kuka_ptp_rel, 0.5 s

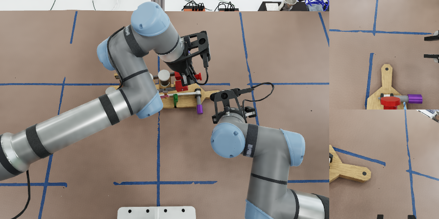R joints 20 -68 112 -107 66 68, 435 -279 100, 52 -39 -76, 2 -89 47, 36. L joints -37 -153 -64 -123 -122 11, 534 -125 165, 1 -45 -89, -100 -3 0, 19. Camera 173 -11 813, 35 -2 -94, -2 -100 2

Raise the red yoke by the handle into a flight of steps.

R: PTP_REL {A1 -1.50, A2 8.45, A3 -6.91, A4 -2.17, A5 -0.65, A6 1.49}
R: GRIP(36.5)
L: PTP_REL {A1 -2.46, A2 4.65, A3 -3.36, A4 -12.65, A5 -3.70, A6 -6.46}
L: GRIP(0.0)
